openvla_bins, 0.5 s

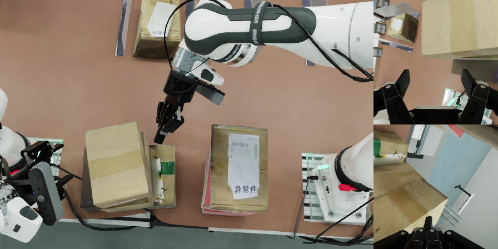R -69 36 860, -39 90 20, 36 35 -86, 0. L -292 87 819, 31 -34 89, 16 94 30, 79. Camera 1160, 1 -31 -95

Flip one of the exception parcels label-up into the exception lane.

123 140 163 128 128 128 0 131 143 175 128 128 128 225
